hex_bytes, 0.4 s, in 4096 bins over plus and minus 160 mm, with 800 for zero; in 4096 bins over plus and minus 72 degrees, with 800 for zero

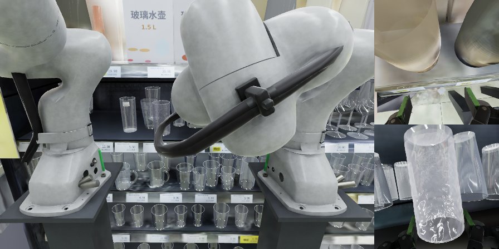R 35 214 912, -11 26 96, -99 -1 -11, 73. L -524 -35 761, 1 87 49, 100 -1 1, 88. Camera 357, 0 35 94, 100 -1 0

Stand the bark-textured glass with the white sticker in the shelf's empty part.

8669DC60679C82A7E4A1F800800800800800800000
